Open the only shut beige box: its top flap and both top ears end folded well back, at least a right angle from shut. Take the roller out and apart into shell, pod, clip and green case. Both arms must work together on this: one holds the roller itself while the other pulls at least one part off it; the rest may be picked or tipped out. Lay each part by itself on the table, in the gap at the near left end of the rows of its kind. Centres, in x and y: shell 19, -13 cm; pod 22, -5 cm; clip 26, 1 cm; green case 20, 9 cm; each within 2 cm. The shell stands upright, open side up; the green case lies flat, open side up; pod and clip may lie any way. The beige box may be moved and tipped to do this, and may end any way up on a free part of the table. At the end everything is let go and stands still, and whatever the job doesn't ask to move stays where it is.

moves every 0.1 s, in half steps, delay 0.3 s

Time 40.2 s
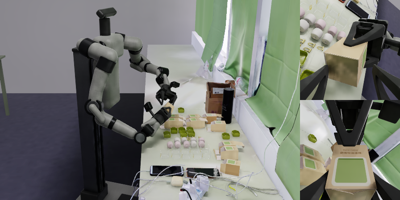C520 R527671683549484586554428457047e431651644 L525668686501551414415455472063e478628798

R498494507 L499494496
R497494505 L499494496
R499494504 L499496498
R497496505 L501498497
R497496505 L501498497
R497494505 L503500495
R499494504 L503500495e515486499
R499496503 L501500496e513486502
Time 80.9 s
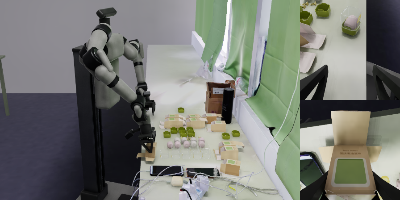C520 R504698613523597495517501599048e441581608 L498699728511544411401501488064e474606812

R504516505
R504512505502498499518
R504506507502498499518
R504502505502498499512
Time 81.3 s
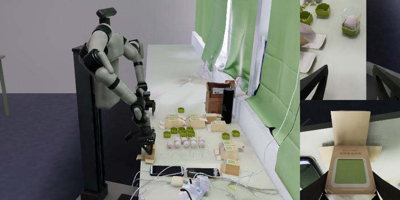C520 R503701613522597495517501599048e442583608 L498699728511544411401501488064e474606812

R504502505
R504502505
R504500505
R501500504
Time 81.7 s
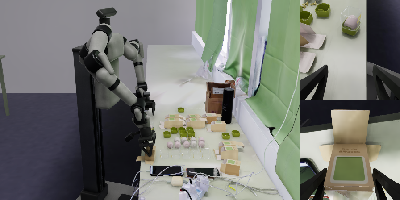C520 R504701613523597495516501599065e442584608 L498699728511544411401501488064e474606812

hold
hold
hold
hold
R500470500
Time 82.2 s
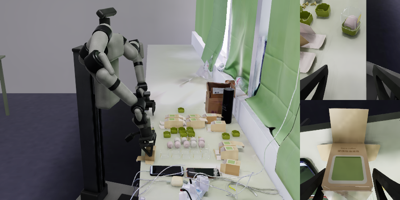C520 R504702614523597496516501599065e442584608 L498699728511544411401501488064e474606812

R500440500
R500418500
R498444492
R490458501502508506500
R484454516508514510500
R491460530514520512500
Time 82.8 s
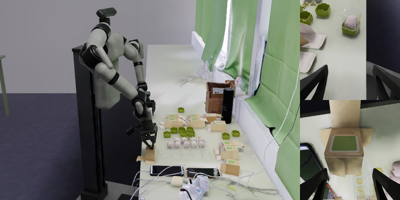C520 R506691615524597497515500599065e440578608 L498699728511544411401501488064e474606812

R492482534519526513500
R488498542522528516500
R483504544521528518500
R487504544520528517500
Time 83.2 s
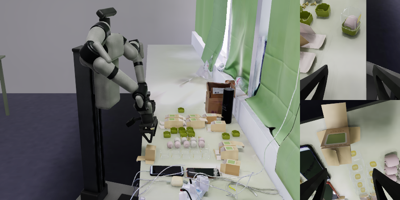C520 R504685619518598503526493596065e438574608 L498699728511544411401501488064e474606812

R490502545522528516500
R488502542523530518500
R488502542523528518500
R487502544523528518500 L504490492503508501500
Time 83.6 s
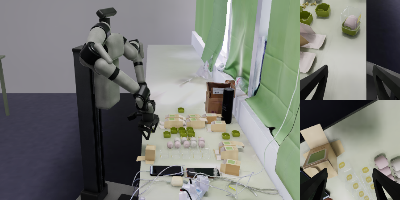C520 R502685627510598514544483588065e439575608 L498699728511544411401501488064e474606812

R486504547523528518500 L508482487506514500500
R487504544523528518500 L515476480510518499500
R490504541520528517500 L519474481510518499500
R490504541520528517500 L517474480510518499500
